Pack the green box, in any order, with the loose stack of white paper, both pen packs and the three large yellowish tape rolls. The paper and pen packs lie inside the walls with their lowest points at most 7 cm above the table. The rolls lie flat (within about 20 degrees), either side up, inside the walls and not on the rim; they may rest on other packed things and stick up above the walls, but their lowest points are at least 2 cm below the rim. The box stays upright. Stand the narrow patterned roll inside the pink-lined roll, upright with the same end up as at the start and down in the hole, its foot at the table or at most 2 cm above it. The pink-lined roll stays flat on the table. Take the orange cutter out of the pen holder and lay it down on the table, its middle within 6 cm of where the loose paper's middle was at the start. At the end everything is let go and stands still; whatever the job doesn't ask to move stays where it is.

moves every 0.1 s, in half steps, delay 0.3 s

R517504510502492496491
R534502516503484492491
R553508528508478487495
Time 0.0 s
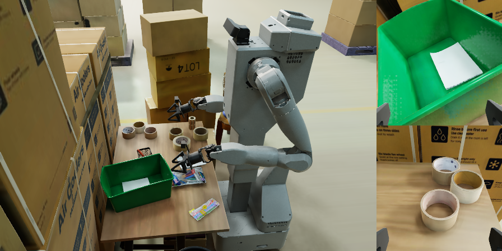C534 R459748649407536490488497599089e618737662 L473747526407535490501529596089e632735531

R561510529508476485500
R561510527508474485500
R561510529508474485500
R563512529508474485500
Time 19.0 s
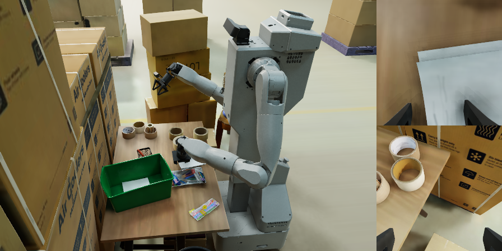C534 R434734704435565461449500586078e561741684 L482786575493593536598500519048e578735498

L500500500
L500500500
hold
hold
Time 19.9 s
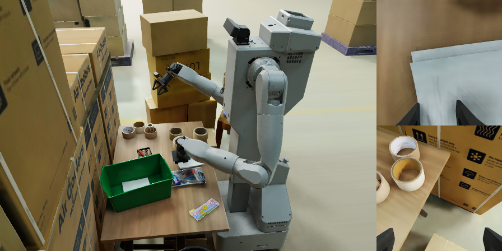C534 R434734704435565461449500586078e561741684 L481786576492592537598500519024e579736501

L504502500500500500491
L504502500500500500491
L502456500
L500412500
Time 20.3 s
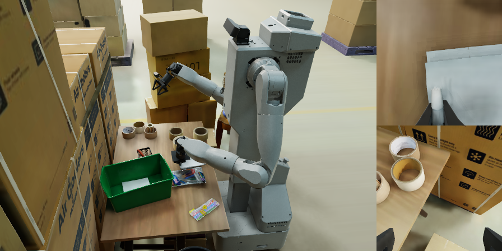C534 R434734704435565461449500586078e561741684 L481786576492593537598501520010e579736501

L492382499
L482376496e468488482
L479418494499500506491e479494494
L486468500
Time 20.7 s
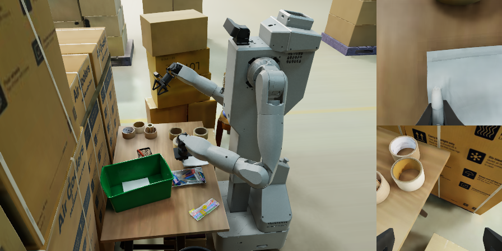C534 R434734704435565461449500586078e561741684 L485778577496593537598497519010e579735499

L497496506
L500498504
L496494502
L496494502
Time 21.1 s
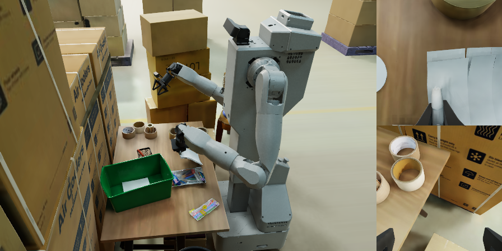C534 R434734704435565461449500586078e561741684 L481765575492593536598501519010e574733497

L496496502
L496496500
hold
hold
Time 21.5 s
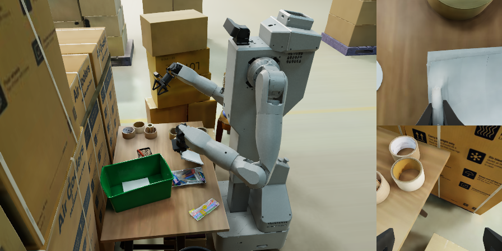C534 R434734704435565461449500586078e561741684 L482765576493593536598500519010e575733497

hold
hold
L489470489
L478442477500498500491
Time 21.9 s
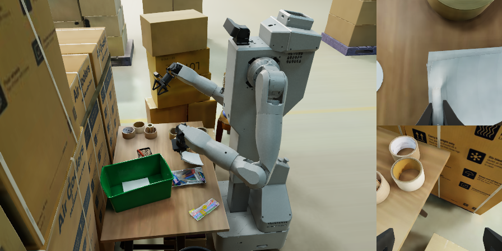C534 R434734704435565461449500586078e561741684 L482765576493593536598500519010e574733497

L464412466500496502491
L453398456498494504491
L457400457
L454404459498498504491
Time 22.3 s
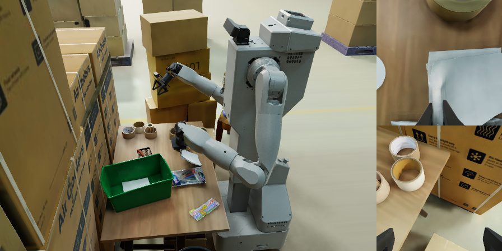C534 R434734704435565461449500586078e561741684 L481759574494593537598498520009e571732495

L453418454498496504491
L455426455498496502491e445444450
L455444455e450440448
L448452446496496502491
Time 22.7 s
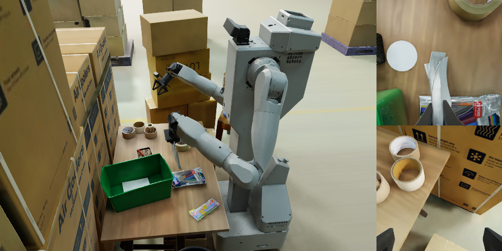C534 R434734704435565461449500586078e561741684 L472740566492593536597499523009e560724488

L442466441496492504491
L450478448
L453492452498498500491e475458469
L451498450498496498491e476454467
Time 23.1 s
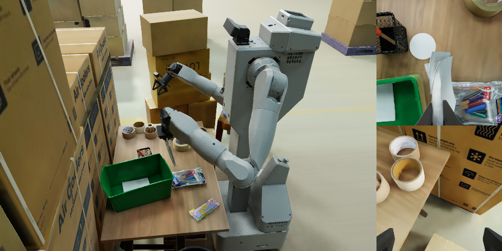C534 R434734704435565461449500586078e561741684 L463729557490593535597500526009e552715480

L447496438494494499491
L439486437496494504491
L448494448
L449498450498496500491e478466483
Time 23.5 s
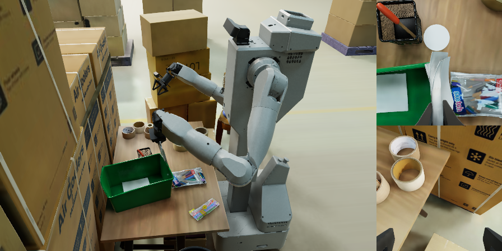C534 R434734704435565461449500586078e561741684 L454728548492593535596498528009e547709476

L449500452e476462481
L446492444498496502491
L441488437498494504491
L446494446498494502491
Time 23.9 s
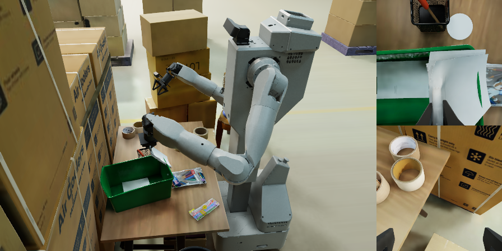C534 R434734704435565461449500586078e561741684 L444728538491594534595498531009e543705474

L453504452e477470491
L456508463498498500491e477472493
L464514464
L464518462498496502491
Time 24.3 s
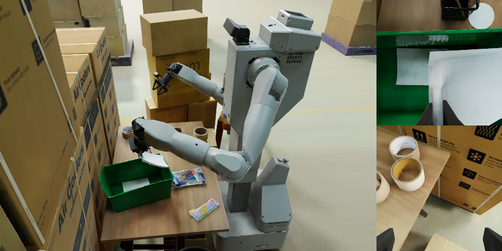C534 R434734704435565461449500586078e561741684 L434727527488594532594500534009e539700473

L475534475
L481546486
L491558495e499508508
L494566497e503512506
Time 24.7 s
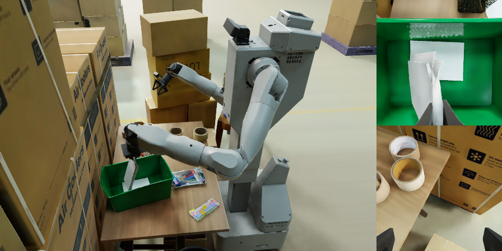C534 R434734704435565461449500586078e561741684 L426731520488594531593500536009e536698473

L502572500
L500570498500498500491
L502572504
L504574504
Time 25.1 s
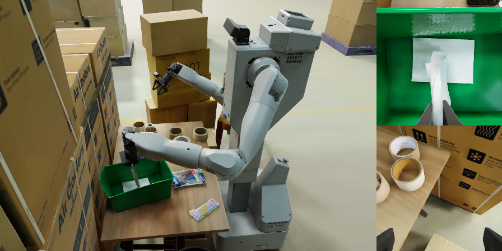C534 R434734704435565461449500586078e561741684 L424742518487594531593501536009e535700475

L500576502
L498574502
L498574502
L496572504
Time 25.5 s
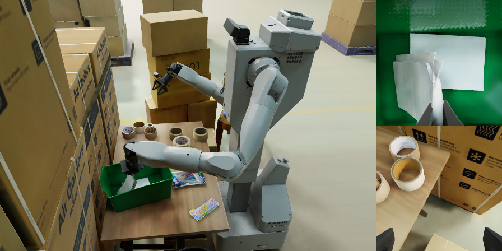C534 R434734704435565461449500586078e561741684 L423753518486594531593501537009e536704478

L494566501
L492560501
L494558499
L494556499
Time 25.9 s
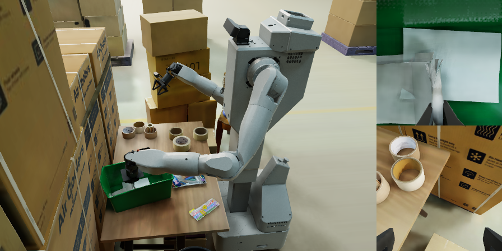C534 R434734704435565461449500586078e561741684 L422769517487594532593500537009e536708483

L498544500
L508536503
L513528508498502496526
L517524508498502496526
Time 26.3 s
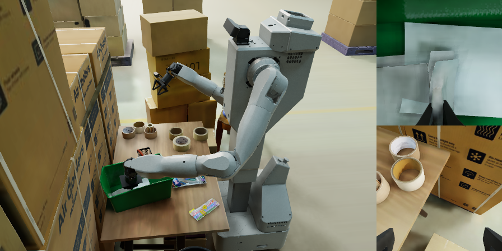C534 R434734704435565461449500586078e561741684 L419777516485594531593502538009e534711487

L515520508498502496520
L509512505
L508510503
L508510503
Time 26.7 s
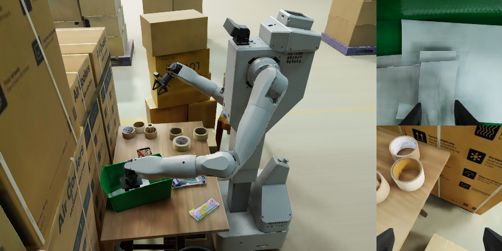C534 R434734704435565461449500586078e561741684 L419780517486594531593502537032e534711488

L506510503
L506474503
L506438503
L504402500
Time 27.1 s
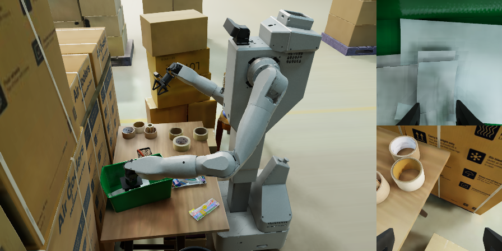C534 R434734704435565461449500586078e561741684 L419780517486594531593502538034e534711488

L493382489
L490374485
L486362484
L485372490
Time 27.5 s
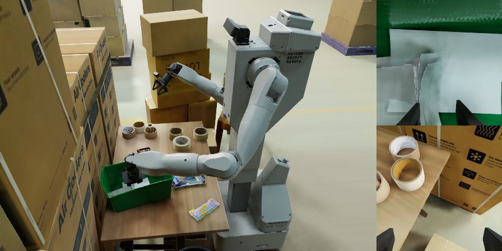C534 R434734704435565461449500586078e561741684 L423771519490595531593498536034e535709484

L487388490
L491432493
L493468493
L494486495
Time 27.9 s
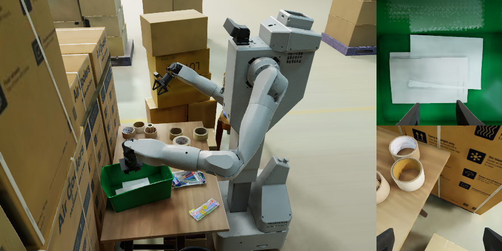C534 R434734704435565461449500586078e561741684 L422749518488595530593500537034e534703478

L498494496
L496490496
L496490496
L496494496
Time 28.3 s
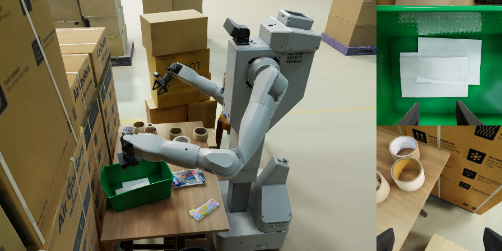C534 R434734704435565461449500586078e561741684 L421743518487595530593501536034e533700477

L498496498
hold
hold
L519498492500506500540
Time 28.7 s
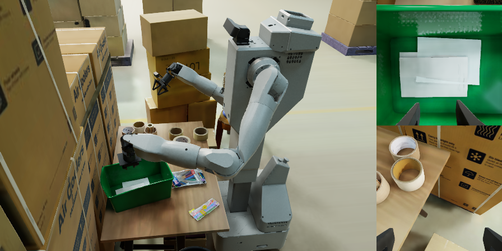C534 R434734704435565461449500586078e561741684 L421743518487594530593501537034e533700476

L538500486500514500540
L557502476500520500533
L567508473500522498514
L574512472498522498505
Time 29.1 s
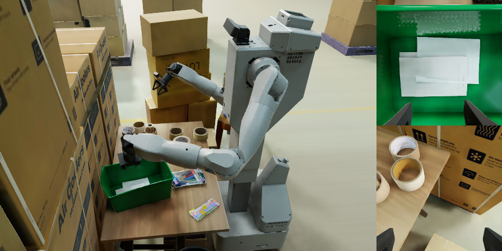C534 R434734704435565461449500586078e561741684 L423741517487594531594501534058e535699475

L571508476498522498500
L571506476500522498500
L569504474500522500500e549468455
L571506474498524500500e552464454
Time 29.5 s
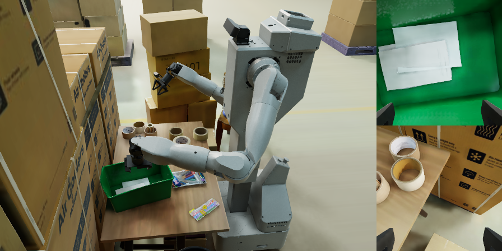C534 R434734704435565461449500586079e561741684 L435742513493594532598501519081e544697468

L570506470498522500500
L566500471500522500500
L571506476498524498500
L571508474498522500500
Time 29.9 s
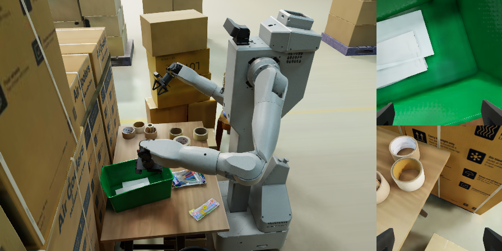C534 R434734704435565461449500586079e561741684 L449743508499594533600501503081e554692460

L571506476500522500500
L573508474500522498500
L569506474498522498500
L567504473498522500500
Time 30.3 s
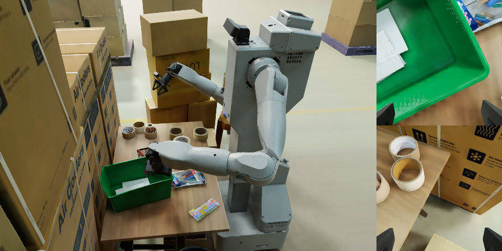C534 R434734704435565461449500586079e561741684 L462743504504594533599501486081e563686453

L567506475500524500500e543450473
L567512475500524500500
L565516475498522500500
L557520478500522500500
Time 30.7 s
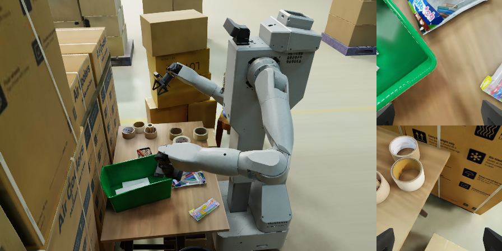C534 R434734704435565461449500586079e561741684 L476744500509594532596501470081e572679448

L559530479500522498500
L557540480498522498500
L554546482498524500500
L548550485500524500500
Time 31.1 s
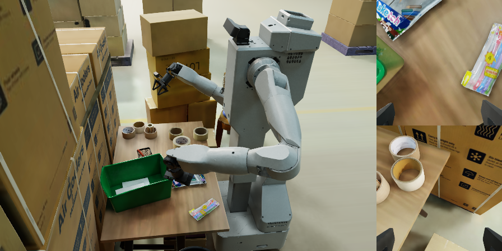C534 R434734704435565461449500586079e561741684 L487746495514594531589501455081e580671445

L548554485500522498500
L546556487500522498500
L544554487500522500500
L529534491500514500500
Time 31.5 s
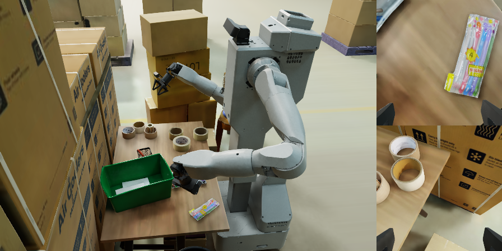C534 R434734704435565461449500586079e561741684 L497755492519594527581501441081e584668444

L523528491498512498500
L521530490498512500500
L521530492500512500500
L522526499502510498500
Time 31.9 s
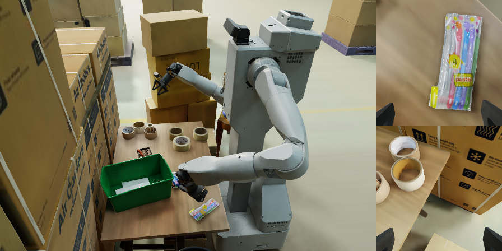C534 R434734704435565461449500586079e561741684 L505764490523594525573500431081e586669444

L519522496500508500500
L512518499500506500500
L512516499500506500500
L512516497500506500500
